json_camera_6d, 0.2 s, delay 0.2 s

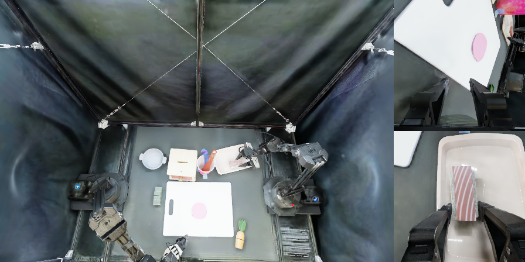R 244 183 1252, -70 47 54, -26 -87 42, 36. L -60 527 1054, 54 -22 81, 50 -70 -52, 35. Camera 1221, 1 -45 -89
{"right": {"position": [0.244, 0.183, 1.252], "rotation": [-0.669, -0.156, -0.726, -0.255, -0.870, 0.423], "gripper": 0.036}, "left": {"position": [-0.060, 0.527, 1.054], "rotation": [-0.677, -0.686, 0.267, 0.499, -0.695, -0.517], "gripper": 0.035}}

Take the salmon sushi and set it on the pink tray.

{"right": {"position": [0.246, 0.186, 1.255], "rotation": [-0.675, -0.159, -0.721, -0.254, -0.867, 0.429], "gripper": 0.053}, "left": {"position": [-0.058, 0.524, 1.041], "rotation": [-0.684, -0.666, 0.298, 0.475, -0.716, -0.511], "gripper": 0.035}}
